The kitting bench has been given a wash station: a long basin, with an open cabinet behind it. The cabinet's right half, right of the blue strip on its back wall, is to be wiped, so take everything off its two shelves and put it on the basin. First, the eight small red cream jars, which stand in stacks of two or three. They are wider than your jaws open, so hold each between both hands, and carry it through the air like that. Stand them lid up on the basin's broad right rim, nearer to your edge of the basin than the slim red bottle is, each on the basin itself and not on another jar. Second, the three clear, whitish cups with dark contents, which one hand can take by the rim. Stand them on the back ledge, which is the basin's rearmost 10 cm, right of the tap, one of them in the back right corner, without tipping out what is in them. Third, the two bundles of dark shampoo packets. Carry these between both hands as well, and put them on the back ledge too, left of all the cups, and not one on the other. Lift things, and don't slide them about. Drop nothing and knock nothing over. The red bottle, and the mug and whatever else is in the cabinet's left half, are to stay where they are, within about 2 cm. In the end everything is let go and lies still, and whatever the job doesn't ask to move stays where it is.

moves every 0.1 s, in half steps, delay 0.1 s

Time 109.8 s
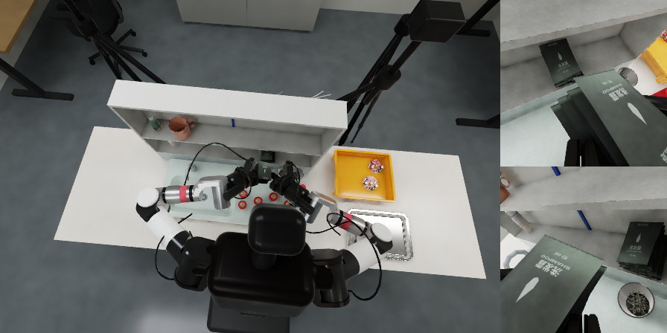C572 R522761327442548566581542540000e616732253 L501757328556553564582479446000e405717283

R381562516500482504500 L394568504500486498500e437490419
R380558528500484504500e406556550 L393564519498486498500
R383552541500486502500e400542552 L396560532498488498500
R385552545498486502500 L399560540500490500500
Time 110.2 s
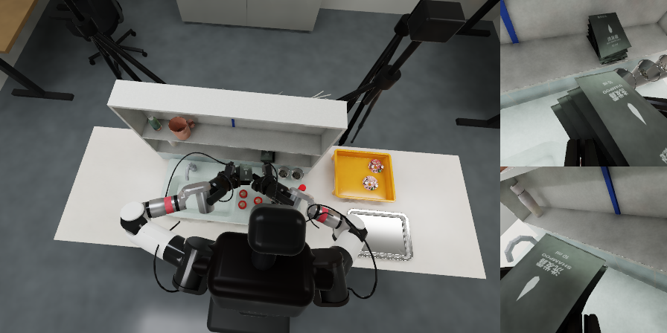C572 R499776331436548559576543548000e599745262 L478771331549553569587478455000e393714268

R390556549500490504500 L403564546500492500500
R394560549502492504500 L407568547
R401572544500494502500 L415580545
R409580543 L423588544e511536507
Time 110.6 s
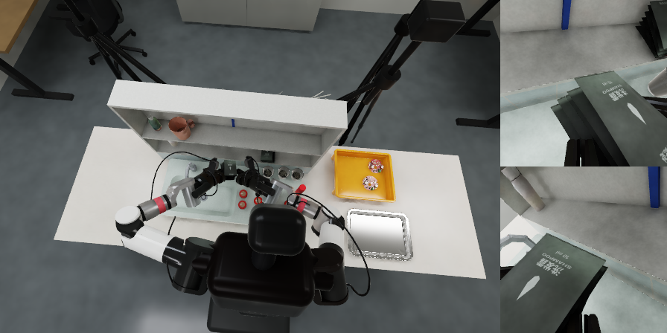C572 R479790342432548556573544552000e578748271 L458785341546553571589479459000e390713264

R436580529 L450588532e517550511
R459574515 L474582520
R478554506 L494558506
R486532499 L504534502
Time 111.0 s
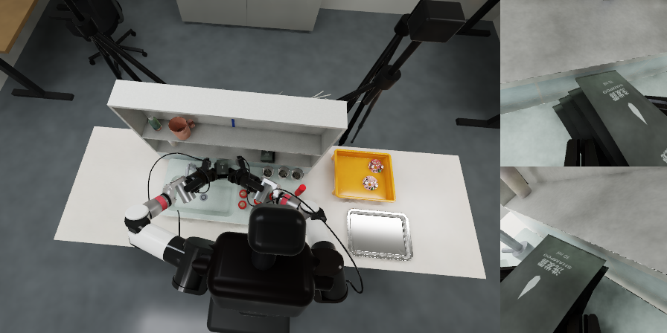C572 R469806348431548555573544552000e559747275 L447803347545554571589479460000e393721266

R492516497 L508518499
R492512495 L508514497
R492504497 L508506499
R492500495 L508502497
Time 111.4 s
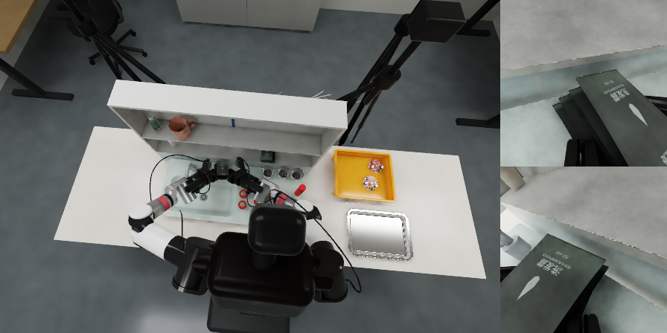C572 R469811349432548555573544553000e554747275 L447807347545554571589479460000e395724267

R498496496 L502500496
R504496496 L496498496
R510496499 L488498495
R518498501 L482496497
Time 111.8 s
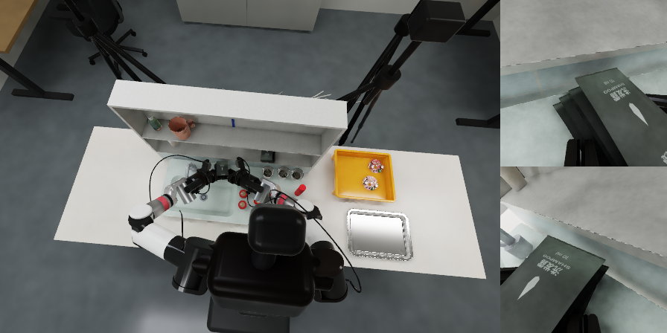C572 R469810348431547555572544553000e555747276 L447807347546553571589478459000e395724267

R514500501 L486498499
R506504500 L496498500
hold
hold
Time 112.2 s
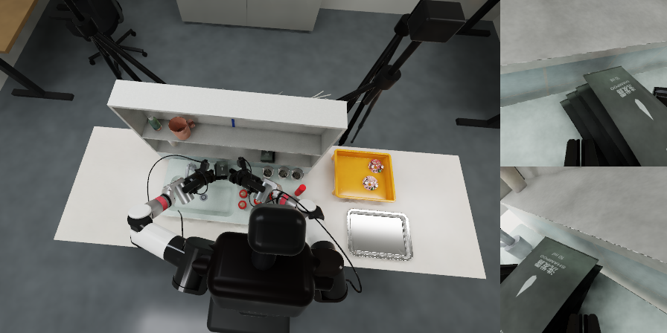C572 R471810349431547555572544553000e558747275 L445807346546553571589478459000e394722266

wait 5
R503484490 L499484490
R505468482 L503468482
R510444469500504502500 L505446467500498498500
R513426459498506500500 L508428455
R539428463492518505500 L533436461496496494500
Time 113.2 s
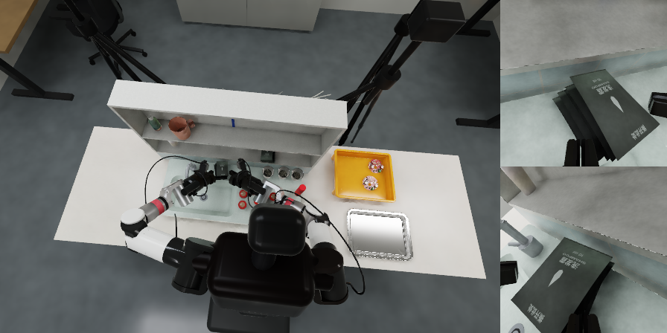C572 R471802343432548555573544553000e566752270 L446798342546553571589477460000e391719262

R568440473489528507500 L560450473493494491500
R605462480481544508500 L597464488491490485500
R627466486477556512500 L622476498488488479500
R637476483479566516500 L639480501488486475500
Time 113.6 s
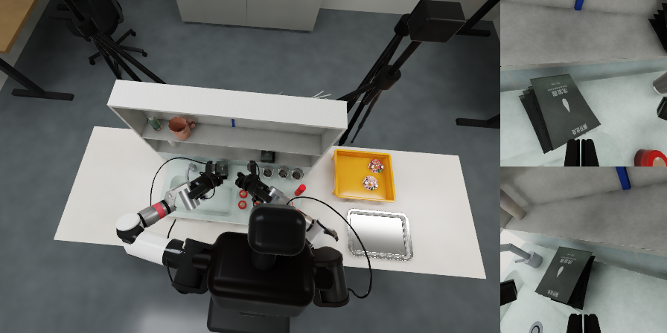C572 R487790337445551565581552528000e574760255 L460789337545554571589468468000e391721258

R637482481481570518500 L637486501486484473500e566614517
R630484474486570521500 L636490497486486473500e579614514
R632482471490572523500 L634492495486486473500
R613494487494560521500e498506446 L619496511488488477500
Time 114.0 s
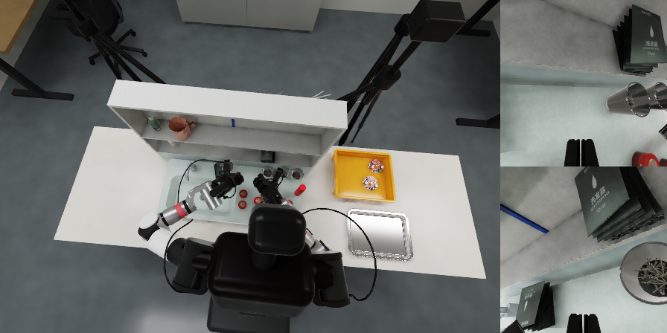C572 R516786333475554580574564480000e573767235 L487787336546554571585450483000e404742262

R597498508497546516500e515498485 L602504524488490481500
R572504544501536510500 L573512554491490485500
R552512570503534510500 L552516576493492487500
R525512564503524508500e492496555 L527514568495494490500
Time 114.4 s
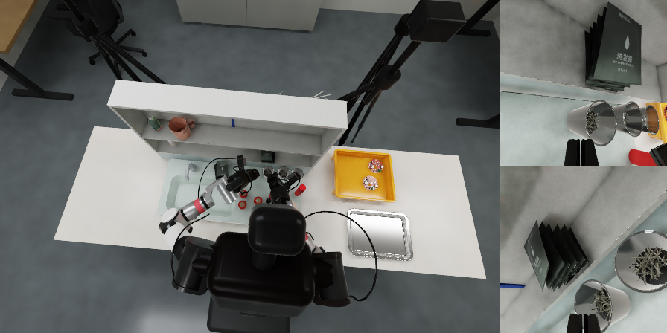C572 R534787338497554584555571456000e571767230 L505789344547553570578438494000e420752269

R510508549502514506500e511492557 L516510549498496494500
R504500528 L506506526
R501496510 L505500508
R500498504 L504500500
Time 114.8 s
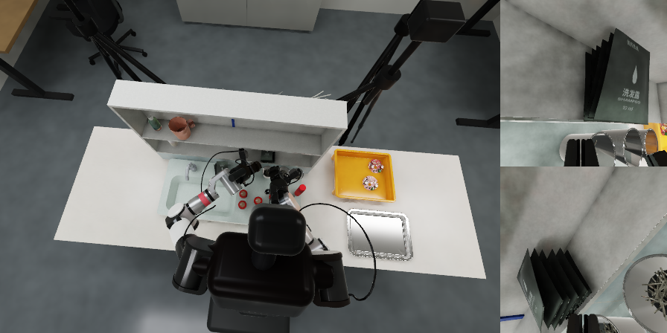C572 R536788346503554584548573452000e570766238 L508791353547553571576435498000e426752274

R502498502 L504500500
hold
hold
hold
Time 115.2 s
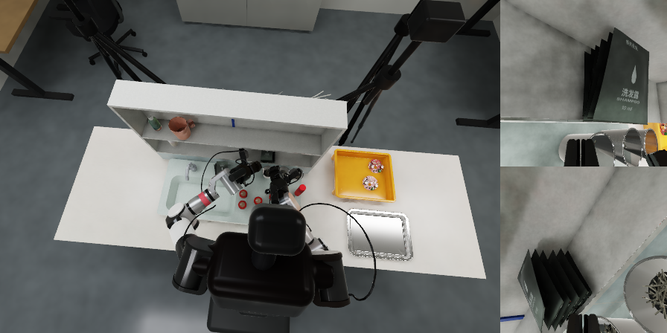C572 R536788346503553585548573452000e570766239 L508791353547553570576435498000e426752274

hold
R501504518 L503504516
R503508534 L505508532
R506510548e518484553 L506510548
R504512556e523478562 L506512556
R505510560 L507512558
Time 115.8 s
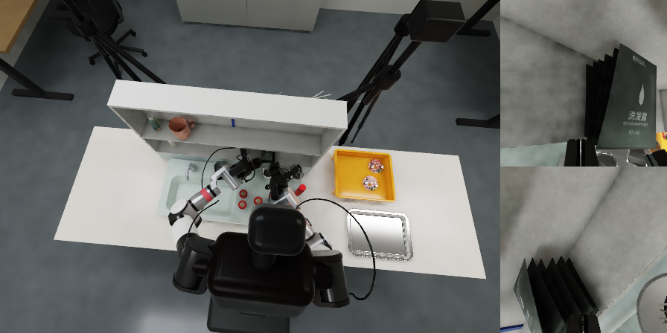C572 R537790354503554584548573452000e572764245 L509793360548553570576435497000e430750278

R502512556 L508512556
R497508536 L513508535
R485502517e502486528 L517502515
R481500508e506488524 L518500503
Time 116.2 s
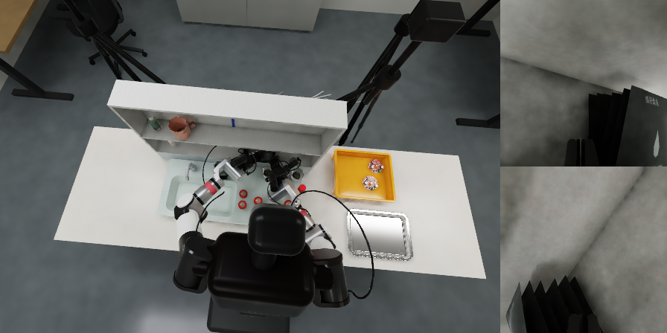C572 R537792363503553585548573452000e572761254 L511795369547553570576435498000e436748284

R484500503 L516500499
R488502501 L512500497
R488500499 L510500497
R490488499 L508486497
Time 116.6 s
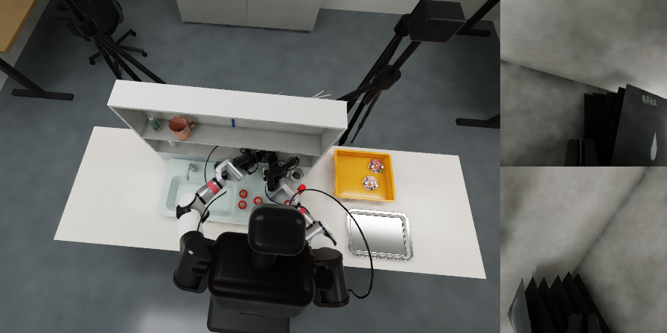C572 R536792364504553585549573452000e572760257 L513795369547553571576436498000e438748284

R490476499 L508474495
R488478501e513490513 L508476497
R490490501e511492511 L508488499
R490496499 L508494497
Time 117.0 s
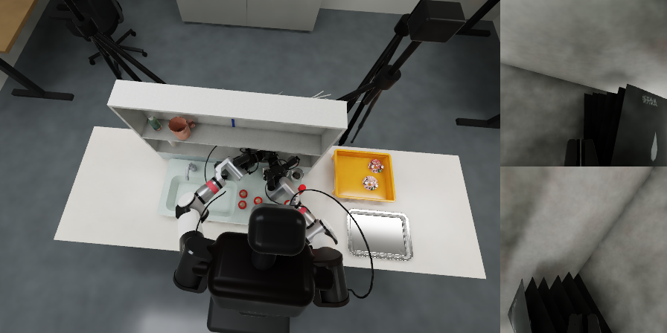C572 R536790364504554584548573451000e573759258 L513793369547553571577436498000e437747285

R490498499 L508494497
R490498499 L508496497
R488498499 L508496497
R490498499 L506496498
R490498501 L506496500
R490498501 L506496500
R490498499 L506496498
R490498499 L506496498
R492498499 L506496498
R492500499 L506496498
R492500499 L506498498
R492500499 L506498498
R492500499 L506498498
R489500483 L505498482
R487500469 L503498466
R485500441500490500500 L499498434500494498500
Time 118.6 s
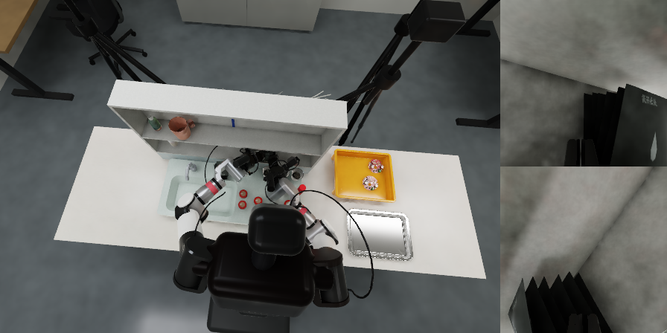C572 R535789362504553584548573451000e575759257 L513792367546553571577436498000e436749283

R486498419500484500500e546512446 L497498408500488498500
R481496411500480502500 L494494396498484498500
R479488415500478502500 L490486398498482498500
R465468435498478500500 L475464418500482498500
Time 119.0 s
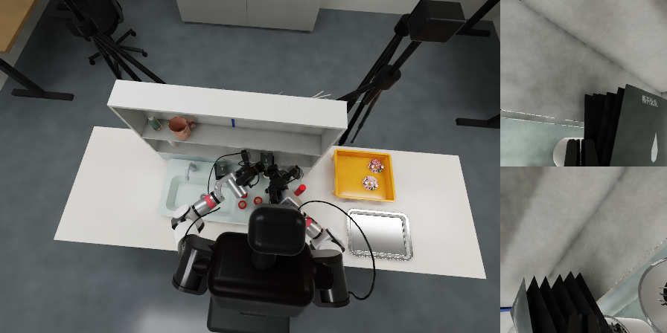C572 R533788346495553585553573457000e582761248 L510791350538554575577436507000e430756271

R452452452498478500500 L463450435500484496500
R439464463500484502500 L452460452502488496500e470512446
R431486465500488502500 L444484456502492498500e463506443
R428524476500494502500 L442520473
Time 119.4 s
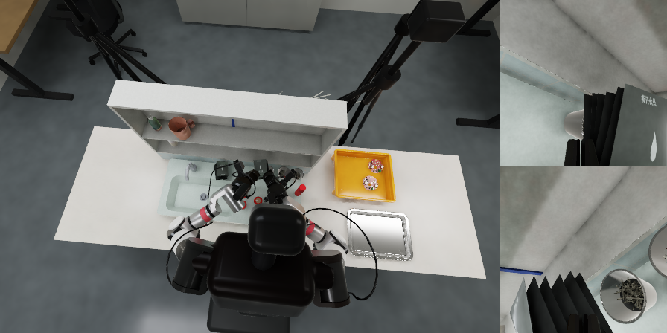C572 R524781337485553583558573464000e584761245 L501784338530553579575436515000e425760259

R429548490e445518490 L443544488
R439576515 L451574518
R449592540 L461588543
R466588533 L479584536
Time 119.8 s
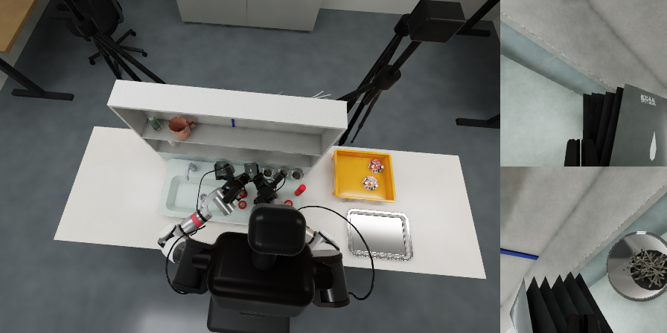C572 R512792338484553583558573465000e575764245 L489796338529553580575435516000e418759252

R481578518 L494576521
R488556505e491498513 L502554506
R492534499e501496514 L504532502
R492518499 L506516502
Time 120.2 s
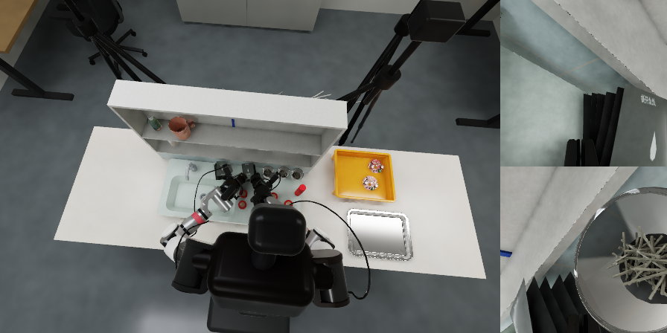C572 R510806342484553583558573464000e570764248 L486810342529554579575436516000e420760252

R492514497 L506512500
R492506499 L506504500e509508493
R492502499e502498506 L506500500e509506493
R498498498 L500498498
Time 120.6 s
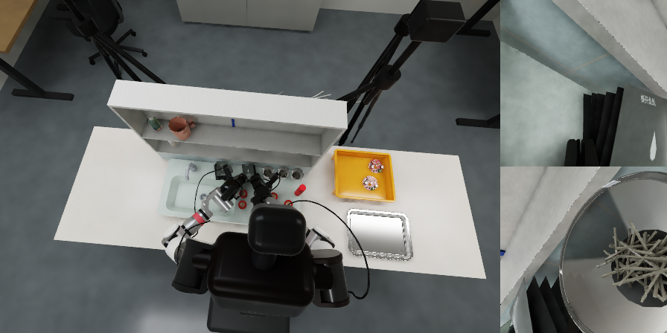C572 R510809342484553583558573464000e571764248 L486812342529553580575436516000e421761252

R506496500 L494496496
R512496501 L488494497
R518498503 L482496497
R518502501e519494509 L484500499
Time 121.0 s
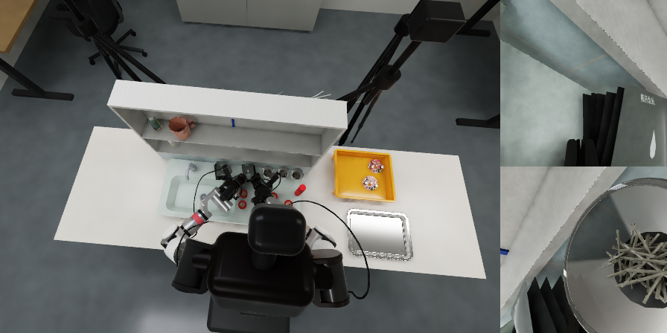C572 R510808342482553583558574465000e572763249 L486811342530553579574434515000e420760251

R512504501e513494509 L488504499
R508502503 L492504499
R508502503 L492504501
R510504501 L492504501
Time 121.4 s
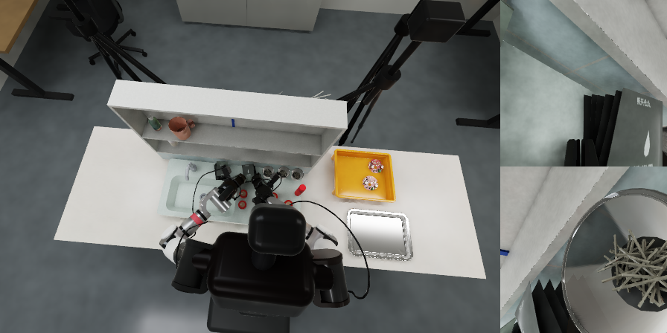C572 R511808342482553583558574466000e574762250 L485811342530553579574434515000e419760251

R510504501 L492504501
R506502502 L494504500
R504502502 L496502500
hold
hold
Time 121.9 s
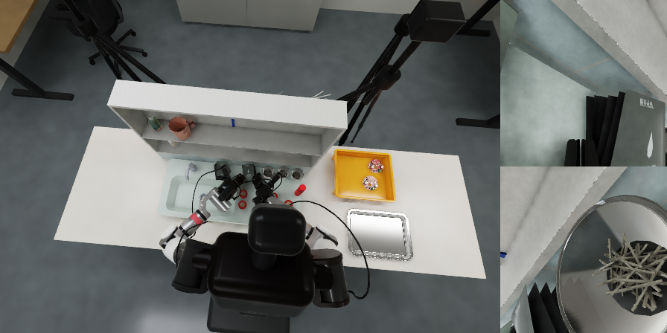C572 R512808342483553583558573465000e575762250 L484811342530553579574435515000e419760250

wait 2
R501486492 L499486492
R503472482 L501472484
R504454470 L506454471
R505444459 L507442463
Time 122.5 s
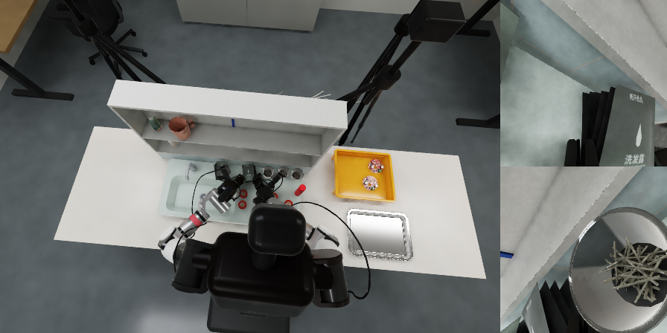C572 R513804340483553583558574465000e577762249 L484807339529553579575435516000e417759249

R505444461498496500500 L502452472
R505450463496494502500 L495468482498500498500
R519438460492494505540 L466468481493500493540
R530426451490492505540 L442458479493500489540
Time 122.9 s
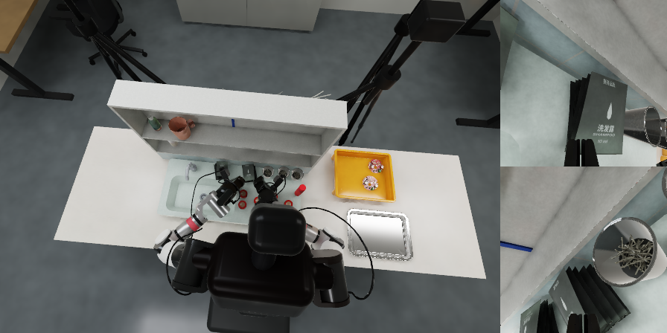C572 R514792332481555581558573465005e583761247 L483798334530554579574434516005e412756246

R535428459492492505532 L406462479489500487532
R533440463492494505512 L388464481485502483513
R524458476496496502500 L388470483485502489500
R513472485 L400474484489500493500e435376495
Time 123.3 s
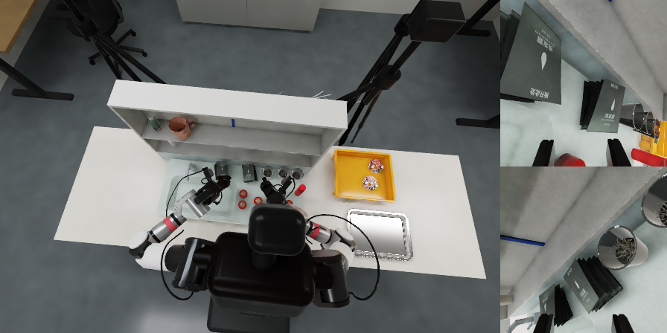C572 R521778324475558577557573463041e593757247 L464790330538557573566428522041e395738243

R505486490e501502492 L429482486492500495500e461408495
R502492494e497504492 L453486490
R500498496 L479490494
L494498496
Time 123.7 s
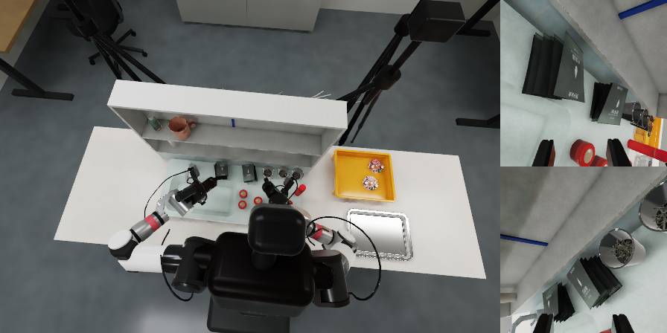C572 R522775323475558577557573463042e595757246 L451786327540559570564427525041e386720243

hold
hold
hold
hold
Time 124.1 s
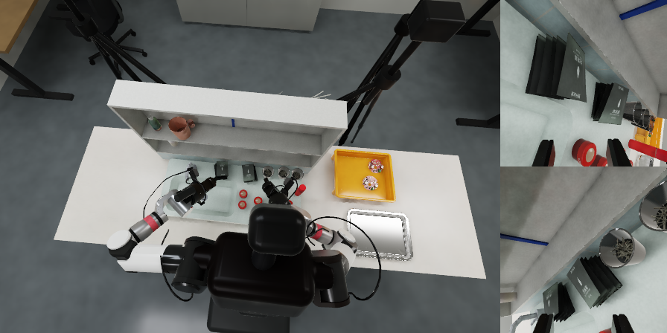C572 R522775323475559577557573463042e595757246 L451786327539559570564427525041e386719243

hold
hold
hold
hold
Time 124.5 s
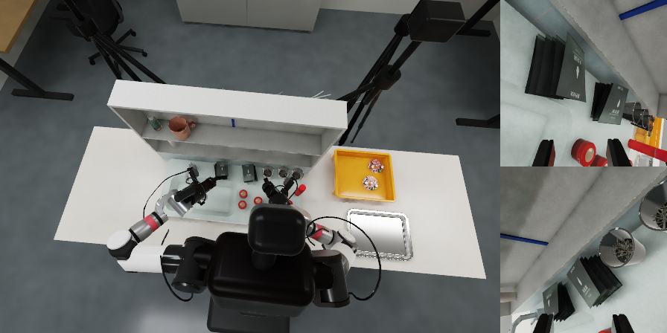C572 R522775322475559577557573463042e595757246 L451786327540559570563427525041e386719243

hold
hold
hold
hold
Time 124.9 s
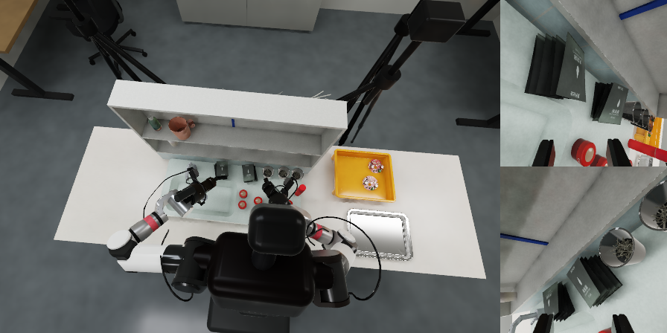C572 R522775322475559577557573463042e595757246 L451786327540559570563427525041e386719243

done
